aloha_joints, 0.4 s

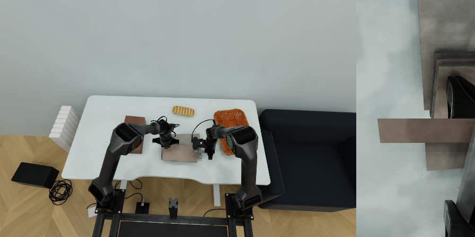R joints 22 121 -56 1 32 -67, 284 -181 55, -5 -4 -100, 100 -2 -5, 14. L joints -38 128 -75 2 42 -41, 302 62 73, 1 0 -100, -1 -100 0, 0. Camera -159 -10 1138, 52 1 -85, 4 -100 1
[-0.661, 2.232, -1.307, 0.033, 0.732, -0.710, 0.00, 0.389, 2.112, -0.970, 0.014, 0.562, -1.177, 0.14]

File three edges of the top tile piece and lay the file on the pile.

[-0.662, 2.244, -1.309, 0.034, 0.729, -0.709, 0.00, 0.511, 2.036, -0.738, -0.042, 0.425, -1.012, 0.07]
